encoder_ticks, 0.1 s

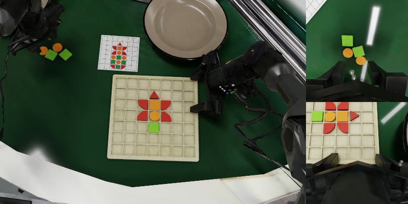R joints 11 123 -77 39 54 72, 368 -108 21, -5 51 -86, 100 10 0, 76. L joints -3 120 -91 2 62 -59, 429 285 65, 12 3 -99, -82 56 -9, 39. Camera -7 -1 865, 37 0 -93, 12 -99 5
2172,3447,1168,2492,2666,2868,76,2018,3408,1008,2066,2759,1377,39

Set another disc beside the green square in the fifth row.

2176,3464,1179,2480,2661,2884,76,2041,3424,984,2049,2779,1379,40
